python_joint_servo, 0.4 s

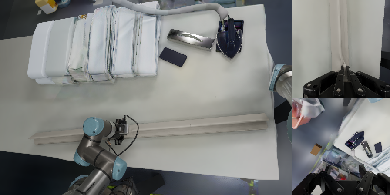R joints 46 -126 110 -95 -69 -42, 380 -573 436, 49 2 -87, -3 100 0, 87. L joints 36 -104 140 -127 -90 -116, 293 343 87, 0 0 -100, -88 47 0, 10. Camera 0 5 1058, 38 13 -92, -45 -84 -31
right.servo_j([0.796, -2.201, 1.914, -1.660, -1.210, -0.733])
right.gripper.move(0.087)
left.servo_j([0.632, -1.807, 2.449, -2.214, -1.572, -2.016])
left.gripper.move(0.010)

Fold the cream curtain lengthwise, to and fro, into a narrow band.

right.gripper.move(0.088)
left.servo_j([0.626, -1.806, 2.469, -2.239, -1.572, -2.021])
left.gripper.move(0.000)
